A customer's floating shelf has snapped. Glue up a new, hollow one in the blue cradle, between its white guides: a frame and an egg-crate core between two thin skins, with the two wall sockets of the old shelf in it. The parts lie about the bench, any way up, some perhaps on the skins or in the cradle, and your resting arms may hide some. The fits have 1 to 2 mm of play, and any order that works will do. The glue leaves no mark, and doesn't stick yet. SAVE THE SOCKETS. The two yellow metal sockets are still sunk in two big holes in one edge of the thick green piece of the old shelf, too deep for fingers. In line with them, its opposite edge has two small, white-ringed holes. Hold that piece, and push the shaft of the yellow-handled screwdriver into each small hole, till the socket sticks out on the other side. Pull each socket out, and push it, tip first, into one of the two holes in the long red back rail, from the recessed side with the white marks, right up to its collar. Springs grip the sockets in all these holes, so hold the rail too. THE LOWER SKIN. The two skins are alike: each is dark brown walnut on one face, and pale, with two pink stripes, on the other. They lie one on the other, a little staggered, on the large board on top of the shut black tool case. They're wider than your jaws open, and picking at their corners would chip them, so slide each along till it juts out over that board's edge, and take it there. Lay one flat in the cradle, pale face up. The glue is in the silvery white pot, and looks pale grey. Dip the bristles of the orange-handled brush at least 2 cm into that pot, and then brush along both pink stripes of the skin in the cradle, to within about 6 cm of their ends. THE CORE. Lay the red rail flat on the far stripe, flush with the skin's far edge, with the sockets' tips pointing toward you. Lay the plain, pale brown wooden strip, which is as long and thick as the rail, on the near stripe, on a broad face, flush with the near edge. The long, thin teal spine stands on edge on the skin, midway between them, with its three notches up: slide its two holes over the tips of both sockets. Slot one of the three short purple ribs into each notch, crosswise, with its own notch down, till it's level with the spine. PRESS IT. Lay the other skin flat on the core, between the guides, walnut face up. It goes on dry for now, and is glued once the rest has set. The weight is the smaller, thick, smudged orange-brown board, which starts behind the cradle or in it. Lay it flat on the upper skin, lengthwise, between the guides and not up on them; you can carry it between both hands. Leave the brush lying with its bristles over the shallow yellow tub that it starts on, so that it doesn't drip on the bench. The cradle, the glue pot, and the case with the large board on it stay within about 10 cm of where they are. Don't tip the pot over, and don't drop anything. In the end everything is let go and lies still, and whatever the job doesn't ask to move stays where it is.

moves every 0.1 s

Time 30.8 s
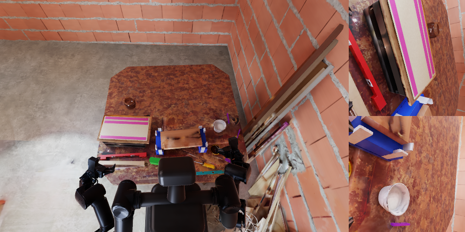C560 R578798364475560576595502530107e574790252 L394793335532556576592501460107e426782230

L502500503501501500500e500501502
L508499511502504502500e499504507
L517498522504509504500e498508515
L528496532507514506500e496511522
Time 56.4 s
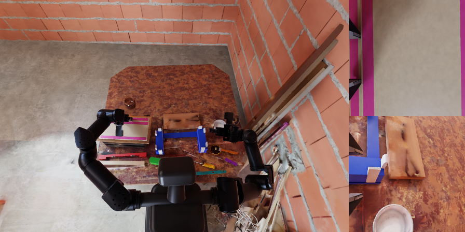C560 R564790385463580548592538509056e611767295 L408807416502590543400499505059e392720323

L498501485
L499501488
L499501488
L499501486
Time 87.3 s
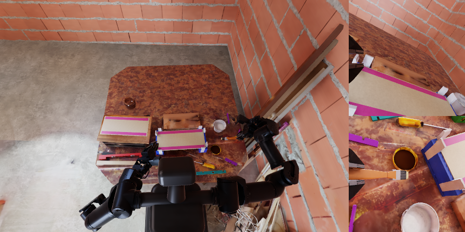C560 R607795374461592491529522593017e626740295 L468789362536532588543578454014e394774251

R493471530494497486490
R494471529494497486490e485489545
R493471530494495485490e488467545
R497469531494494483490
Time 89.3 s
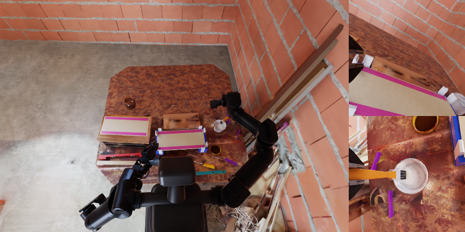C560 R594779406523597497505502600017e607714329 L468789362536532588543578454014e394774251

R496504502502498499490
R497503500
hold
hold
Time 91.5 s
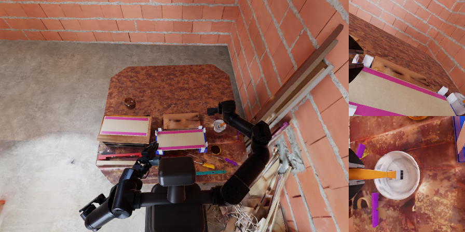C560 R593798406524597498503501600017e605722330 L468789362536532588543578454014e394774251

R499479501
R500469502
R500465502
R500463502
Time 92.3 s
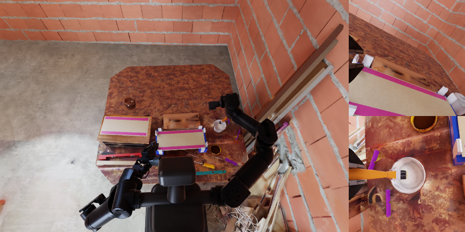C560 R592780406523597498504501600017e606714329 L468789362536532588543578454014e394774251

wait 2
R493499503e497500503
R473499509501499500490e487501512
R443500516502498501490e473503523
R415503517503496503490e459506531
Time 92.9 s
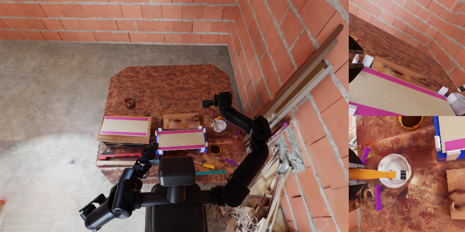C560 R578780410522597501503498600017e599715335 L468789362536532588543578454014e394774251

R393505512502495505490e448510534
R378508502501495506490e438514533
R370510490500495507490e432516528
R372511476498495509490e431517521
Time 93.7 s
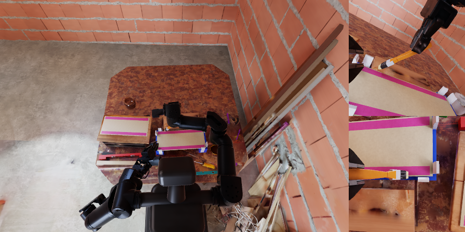C560 R495784393504600499494501600017e554725348 L468789362536532588543578454014e394774251

R481501490e489503500
R495501497
hold
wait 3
R499503499
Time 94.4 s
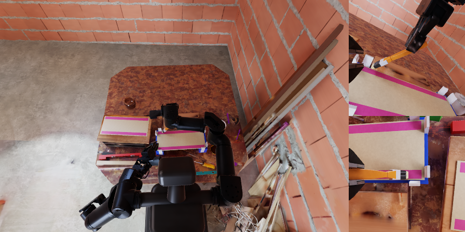C560 R492785391502600499495501600017e552726347 L468789362536532588543578454014e394774251

R500507499
R501510499
R502510499
R512506500
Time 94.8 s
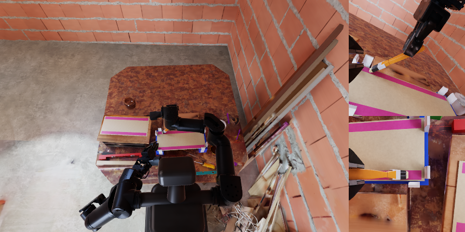C560 R493788391502600499494501600017e553727347 L468789362536532588543578454014e394774251

R523502501e522494500
R531501502e529493500
R535499503
R535500502
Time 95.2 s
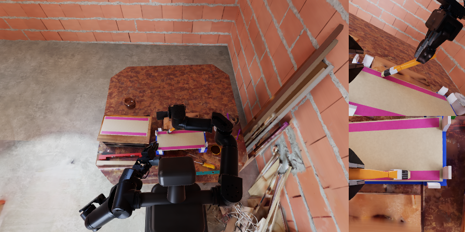C560 R504788392502600498494502600017e564726347 L468789362536532588543578454014e394774251

R535500502
R535500502
R535500502
R535500501
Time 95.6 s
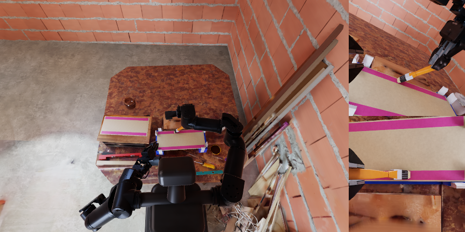C560 R517788392502600498494502600017e576726345 L468789362536532588543578454014e394774251

R535500501
R535500502
R535500502
R535500502
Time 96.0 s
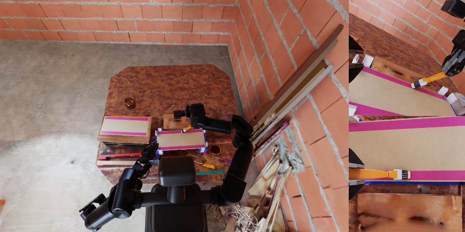C560 R531788393502600498494502600017e587725341 L468789362536532588543578454014e394774251

R535500502
R535500501
R535500501
R535499501e522493486
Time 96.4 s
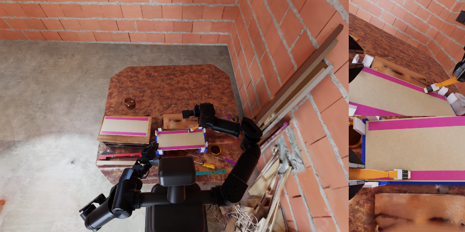C560 R544789394502600498494502600017e596725337 L468789362536532588543578454014e394774251

R532499501e519493487
R522499501
R517500501
R517500501
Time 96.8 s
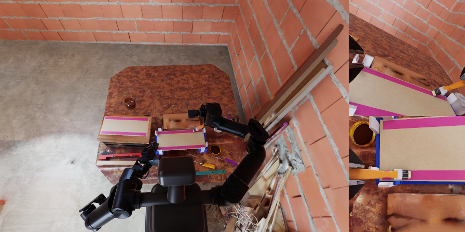C560 R552789395502600499494502600017e601723333 L468789362536532588543578454014e394774251

R516500501
R510494501
R505489501
R503485501
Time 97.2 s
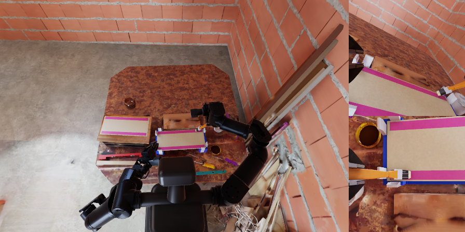C560 R555786395502600498495502600017e603722332 L468789362536532588543578454014e394774251

R503485501
R503490501
R502496501
hold
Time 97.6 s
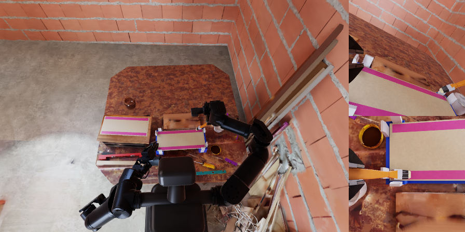C560 R556783395502600499495502600017e603721332 L468789362536532588543578454014e394774251

hold
R492500500500499500490e496500503
R470500497500495499490e485500512
R441501492500489498490e470500522
R417502484500484498490e456501529
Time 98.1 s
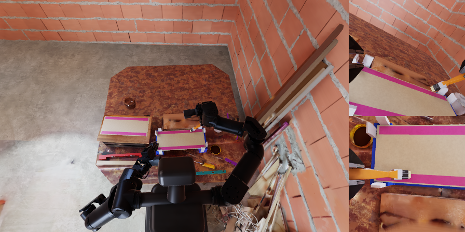C560 R541783392504600499485501599017e595721337 L468789362536532588543578454014e394774251

R405502475500482498490e445501531
R402502465500481497490e438501528
R408502458501481497490e437501522
R420502456501483498490e443501515
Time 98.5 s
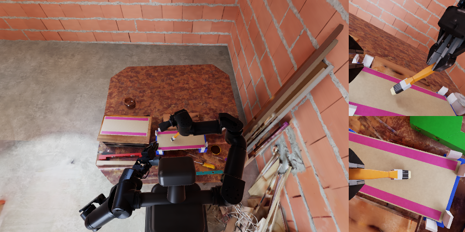C560 R504784377507600502462501592017e573721346 L468789362536532588543578454014e394774251

R440501461500487499490e454500509
R464501474500492499490e471500504
R486500489500497499490e488500501
R497500497
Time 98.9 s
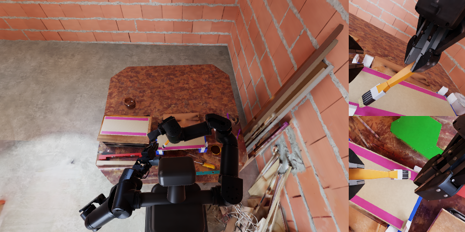C560 R492784368508600502453502588017e562721348 L468789362536532588543578454014e394774251

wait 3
R500504500
R501508500
R502511499
R502511499
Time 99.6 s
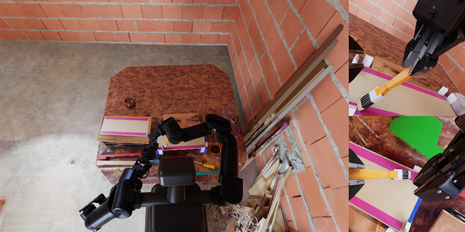C560 R492787368508600503453502588017e562723348 L468789362536532588543578454014e394774251

R512507500
R523503500
R531501501e529492495
R533501501e531491494
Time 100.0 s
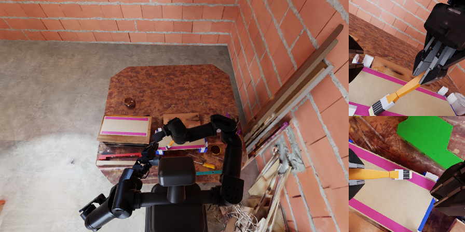C560 R501788368508600502453502588017e570722347 L468789362536532588543578454014e394774251

R535500503
R534500502
R534500501
R534500501
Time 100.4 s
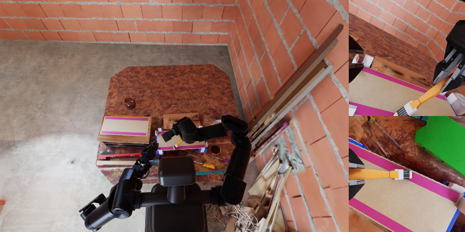C560 R514788369508600502453502588017e583720343 L468789362536532588543578454014e394774251

R535501502
R535500502
R534500501
R534500501
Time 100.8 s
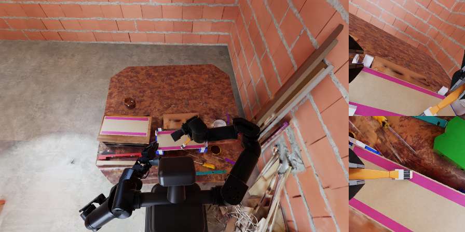C560 R527788370508600502453502588017e595719338 L468789362536532588543578454014e394774251

R534500502
R535500502
R535500501
R534500501
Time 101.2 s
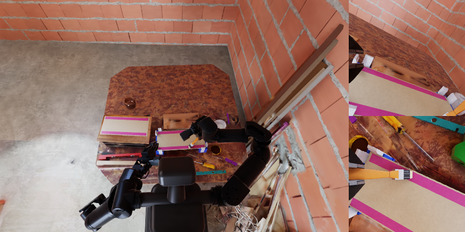C560 R541788370508600502453502588017e606719330 L468789362536532588543578454014e394774251

R534500501
R531500501
R521500501
R517500501
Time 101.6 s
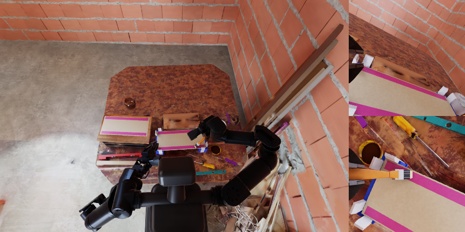C560 R551788371508600502453502588017e613718323 L468789362536532588543578454014e394774251

R516500501
R515500501
R509495501
R505489501
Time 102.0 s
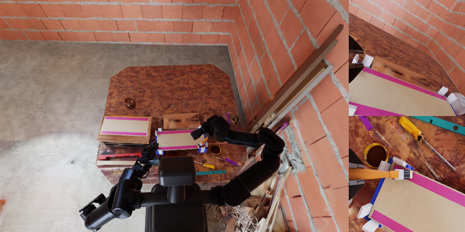C560 R555787371509600502453502588017e616718320 L468789362536532588543578454014e394774251

R503486501
R502485501
R501491501
R500496501
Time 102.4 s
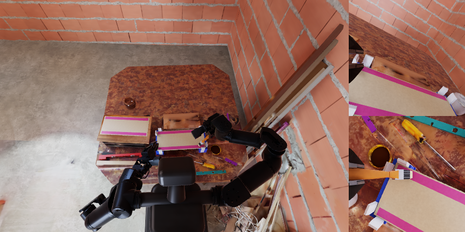C560 R556783372509600502453502588017e617716319 L468789362536532588543578454014e394774251

hold
hold
R505494498500502504490
R510488496499504507490
R517485496500507510490
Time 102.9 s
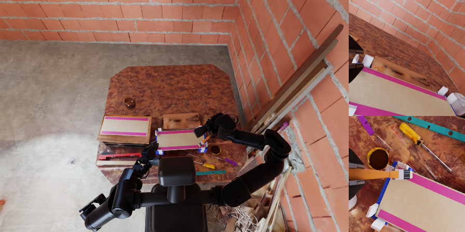C560 R558780370502600501456500590017e620716314 L468789362536532588543578454014e394774251

R521486495500509513490
R526491493499510515490
R528497493499511516490
R529503492498512516490
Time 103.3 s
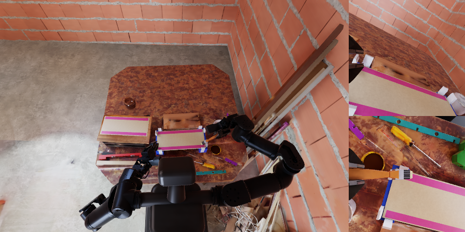C560 R566777368482598500467494594017e627717301 L468789362536532588543578454014e394774251

R529507491498511516490
R530511491498511515490
R531513491498511515490
R530519490497511516490
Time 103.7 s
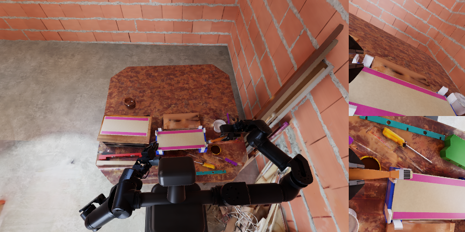C560 R577781365457590501484491598017e632719285 L468789362536532588543578454014e394774251

R530523490497512516490
R529527490497511515490
R528529490497510514490
R520522492497507509490
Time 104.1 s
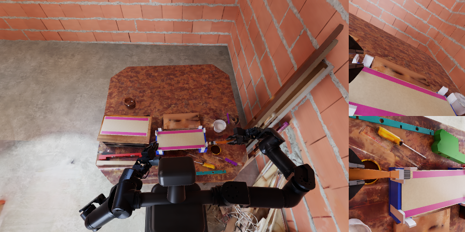C560 R587790362439579505499493600017e632721278 L468789362536532588543578454014e394774251

R518523492497507508490
R518526494499507511490
R520530492497507509490
R517532492497506508490
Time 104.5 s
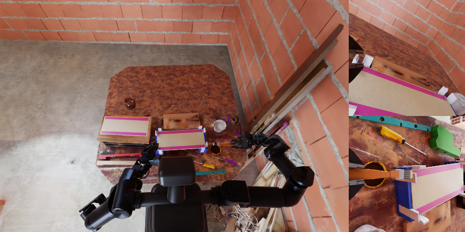C560 R594799360429570510509495599017e632723280 L468789362536532588543578454014e394774251

R514533494498506509490
R516538491497506509490
R511527493497503505490
R509529493497503503490
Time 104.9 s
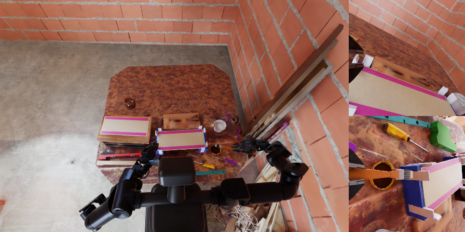C560 R599809359422562514516498599017e631727286 L468789362536532588543578454014e394774251

R508531496499504506490
R509533492497503505490
R505530492497501501490
R501526496
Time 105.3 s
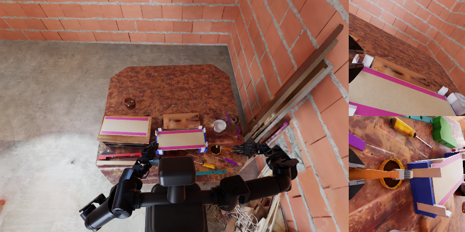C560 R601819358420558516520500598017e628732293 L468789362536532588543578454014e394774251

R499521497
R500517497
R500513498
R500512498
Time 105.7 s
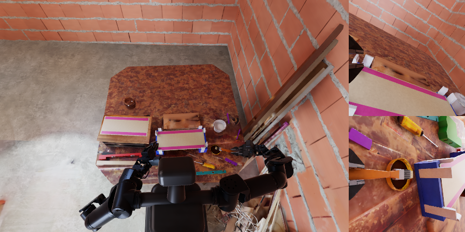C560 R601825358420558515519501598017e626737297 L468789362536532588543578454014e394774251

R500507499
R500504498
R500501499500500500514
R500501500500500500512
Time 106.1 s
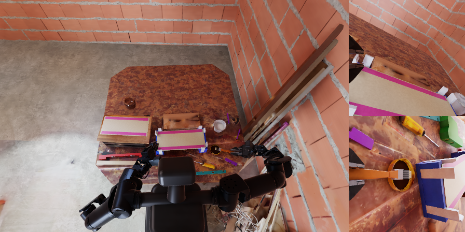C560 R601827358420558515519501598022e626738298 L468789362536532588543578454014e394774251

R501501500500500499509
hold
hold
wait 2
R504491499
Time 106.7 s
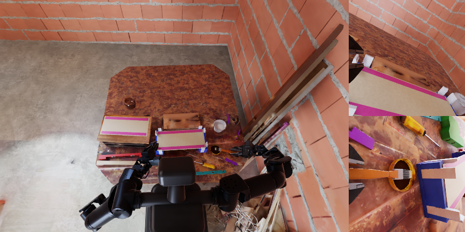C560 R601826357420558515519501598027e626737297 L468789362536532588543578454014e394774251

R508483498
R513471499
R514464499
R510459502
